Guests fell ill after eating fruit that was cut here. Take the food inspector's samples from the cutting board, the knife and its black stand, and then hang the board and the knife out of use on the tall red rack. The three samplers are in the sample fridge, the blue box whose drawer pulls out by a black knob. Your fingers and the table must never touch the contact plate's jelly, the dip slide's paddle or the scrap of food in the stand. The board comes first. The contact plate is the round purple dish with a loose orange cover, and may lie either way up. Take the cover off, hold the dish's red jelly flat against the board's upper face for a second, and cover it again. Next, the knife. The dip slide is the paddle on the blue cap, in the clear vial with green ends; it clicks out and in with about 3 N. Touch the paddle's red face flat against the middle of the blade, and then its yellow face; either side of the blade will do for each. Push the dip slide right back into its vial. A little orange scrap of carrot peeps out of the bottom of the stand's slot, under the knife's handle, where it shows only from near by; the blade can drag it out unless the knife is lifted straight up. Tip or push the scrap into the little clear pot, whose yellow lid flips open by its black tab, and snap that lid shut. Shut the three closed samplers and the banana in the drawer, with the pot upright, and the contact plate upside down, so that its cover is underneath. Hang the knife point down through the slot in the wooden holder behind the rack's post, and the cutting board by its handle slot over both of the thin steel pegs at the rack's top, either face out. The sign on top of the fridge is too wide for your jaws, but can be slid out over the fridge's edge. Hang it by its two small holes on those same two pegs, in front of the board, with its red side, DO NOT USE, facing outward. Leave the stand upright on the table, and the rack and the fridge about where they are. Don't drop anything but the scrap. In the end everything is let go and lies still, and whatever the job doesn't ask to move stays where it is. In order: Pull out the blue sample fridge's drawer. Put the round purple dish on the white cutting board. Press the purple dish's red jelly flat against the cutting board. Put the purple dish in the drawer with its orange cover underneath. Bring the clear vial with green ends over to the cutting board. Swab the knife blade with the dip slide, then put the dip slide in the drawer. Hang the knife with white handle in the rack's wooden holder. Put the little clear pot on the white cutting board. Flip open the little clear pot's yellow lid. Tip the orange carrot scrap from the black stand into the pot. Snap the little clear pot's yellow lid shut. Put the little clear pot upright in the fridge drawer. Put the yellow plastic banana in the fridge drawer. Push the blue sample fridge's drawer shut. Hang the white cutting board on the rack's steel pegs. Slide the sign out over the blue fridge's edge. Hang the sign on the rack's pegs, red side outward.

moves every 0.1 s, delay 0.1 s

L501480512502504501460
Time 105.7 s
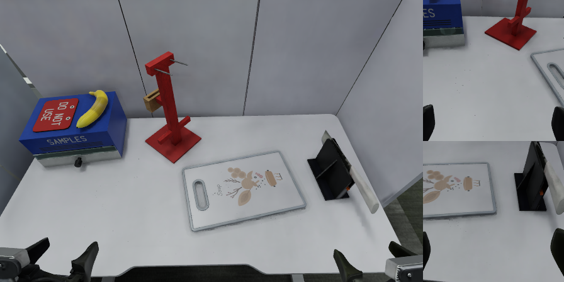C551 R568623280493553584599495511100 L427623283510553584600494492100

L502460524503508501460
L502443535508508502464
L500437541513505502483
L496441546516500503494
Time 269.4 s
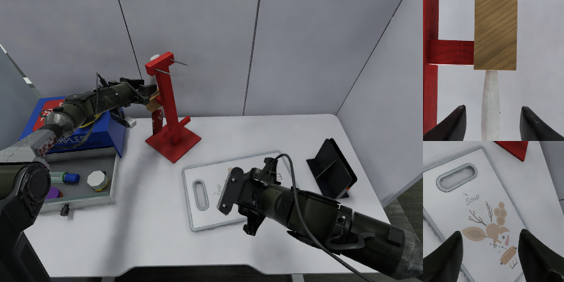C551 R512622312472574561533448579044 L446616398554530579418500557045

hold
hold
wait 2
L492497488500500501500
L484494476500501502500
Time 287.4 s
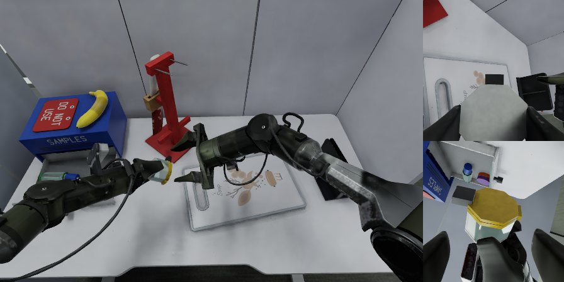C551 R473619324415552503515529405067 L462623326566547559562421494052

R492493501484506508500
R495493500488504506500
R497493499493501504500
R499495499496500502500
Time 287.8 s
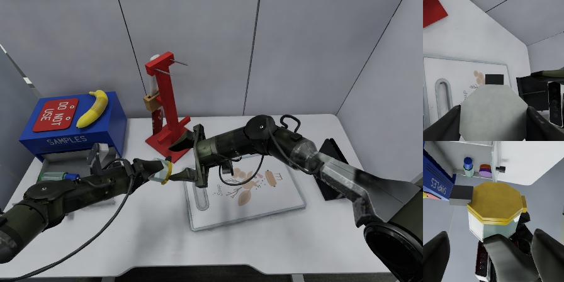C551 R471618324412547502507517402067 L462623326566547559562421494052

R500495499497500502500
R500495498
R500495498
R500495498
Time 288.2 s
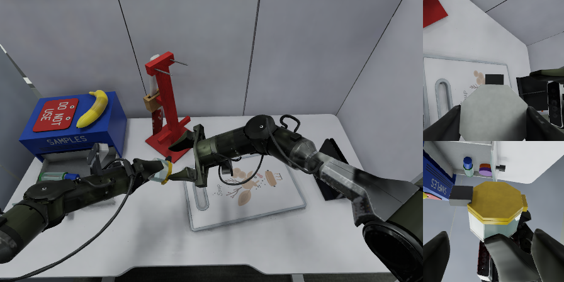C551 R471618324411547501506515401067 L462623326566547559562421494052

R500496499
R500497499
R500498500
hold
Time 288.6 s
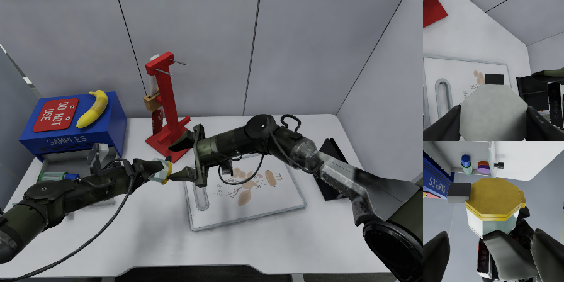C551 R471618324411546500506513401067 L462623326566547559562421494052

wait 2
R492504500
R485508500499502500500
R482511500
R481513501499503499500
R484512502499504499500
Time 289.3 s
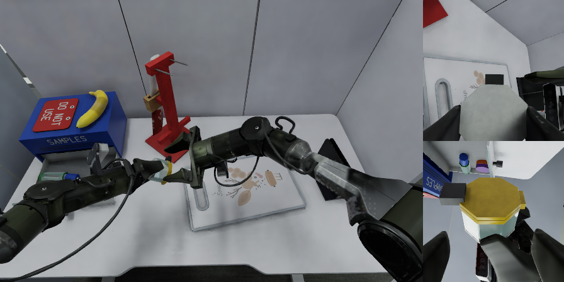C551 R468619323411545500506512401067 L462623326566547559562421494052

R489508503500503499500
R491507502
R491507502
R490508502
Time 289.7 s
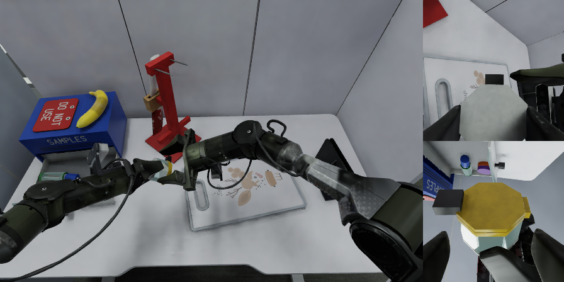C551 R464621324411545501505512401067 L462623326566547559562421494052

R489508502
R489508502
R492507501
R495505501
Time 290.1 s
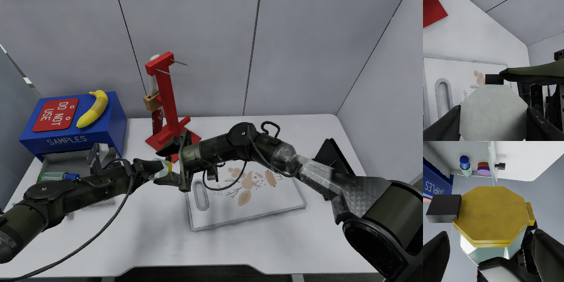C551 R462622324411546501504511401067 L462623326566547559562421494052

R497504502
R497504502500502499491
R497504502500502499491
R497504502500501499482
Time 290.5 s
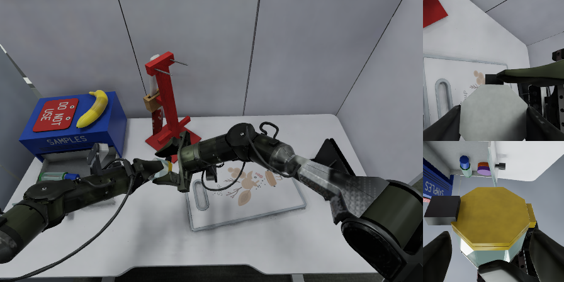C551 R462623324411546502504511401061 L462623326566547559562421494052

R498503501500501500482
R499502500500500500482
R499502500500500500482
R499502500500500500491
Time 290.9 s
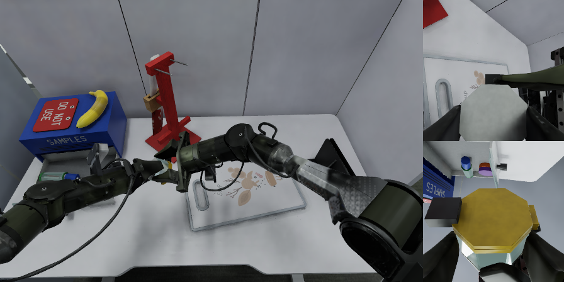C551 R461623324411546502503511401051 L462623326566547559562422494052

R500502500500500500491
R500502500500500500491
hold
hold
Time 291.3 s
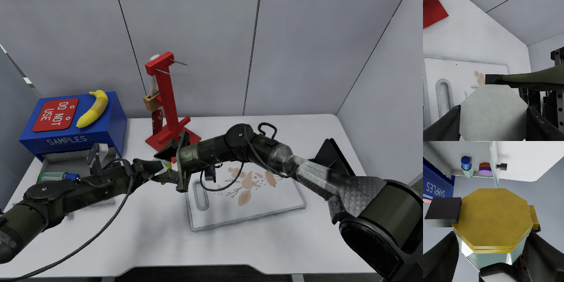C551 R461623324411545502503511401051 L462623326565547559562422494052

hold
hold
hold
L501499500500500499514
L501499500500500499514
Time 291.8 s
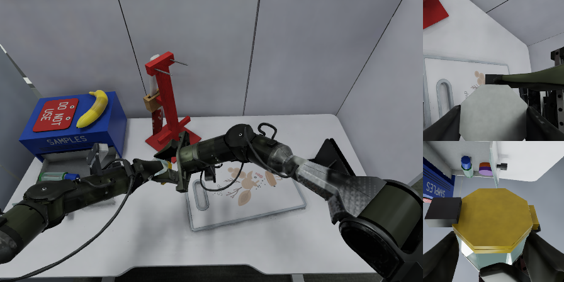C551 R461623324411545502503511401051 L462623326565547559562422494054

L501499500500500499510
R500496499
R500496499
R500496500
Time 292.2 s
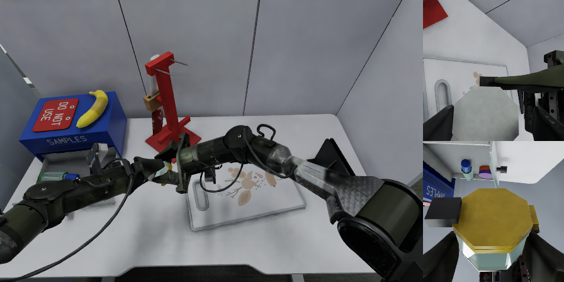C551 R461625324411546502503511401051 L462623326565547560561421495065

R500496500
R500496500 L491494490
R500496501 L481487481
R500497501 L474483473
R501498501 L482489479
L486490479496501499500
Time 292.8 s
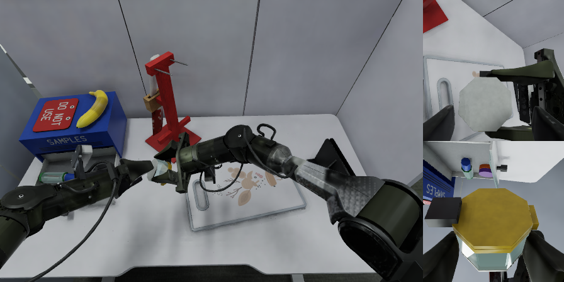C551 R461624324411546503503511401051 L456618321566545560560421493066

L487487479495500497500
R504499497507497499490 L493486482493499494500
R508499493514493499490 L502489485492499492500
R512499491520489499490 L507492490491499492500
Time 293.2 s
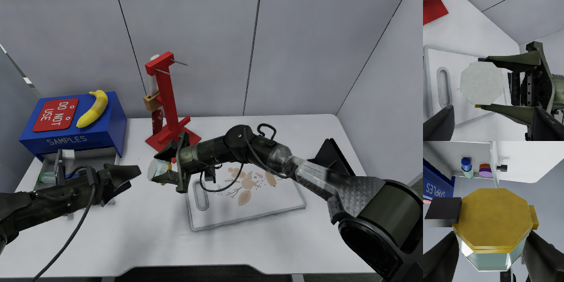C551 R461623323411546503506516401051 L453613314569544557555417498066

R513500489522488499490 L508492493491498492500
R513500489522488499490 L510492493490499492500
R514500489521488499490 L511492493490499491500
R514500490521488499490 L511492493490499491500
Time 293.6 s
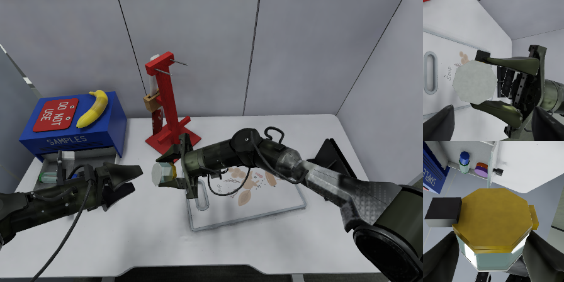C551 R465623320412547502519540410051 L457610312572543554547412507066

R514500489521488500490 L511492493490499491500
R514500488521487500490 L511491493490499492500
R513499487521487500490 L511491493490499492500
R513499487520487500490 L511490493489500492500
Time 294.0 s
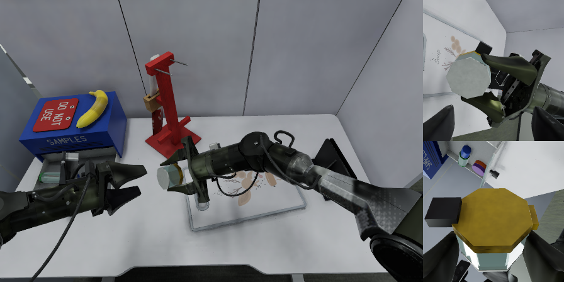C551 R469623318412548502530559425051 L460608309576541550538409517066

R513499487520487500490 L511491493489500492500
R513499487521487500490 L511492493488500492500
R513499487521486501490 L510493493488500492500
R513499487521486501490 L510493494488500492500
